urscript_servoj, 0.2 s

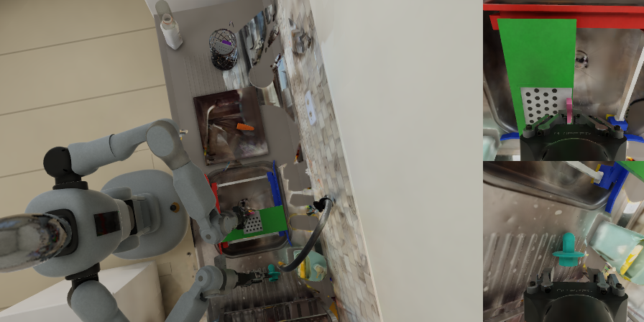R joints -16 30 -32 113 -56 -37 -72, 579 -354 74, 70 -30 -65, 71 33 62, 57. L joints 146 83 -98 -84 15 -4 68, 564 -83 65, 44 1 -90, -1 100 0, 9. Camera 537 16 1456, 3 9 -100, 98 -19 1
servoj([-0.2707, 0.5261, -0.5506, 1.9656, -0.9787, -0.6480, -1.2539]) # right
rq_move(112) # right
servoj([2.5539, 1.4537, -1.7126, -1.4595, 0.2633, -0.0715, 1.1904]) # left
rq_move(233) # left

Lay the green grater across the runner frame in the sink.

servoj([-0.2711, 0.5264, -0.5498, 1.9654, -0.9790, -0.6476, -1.2541]) # right
rq_move(109) # right
servoj([2.5607, 1.4501, -1.7129, -1.4614, 0.2704, -0.0721, 1.1895]) # left
rq_move(255) # left
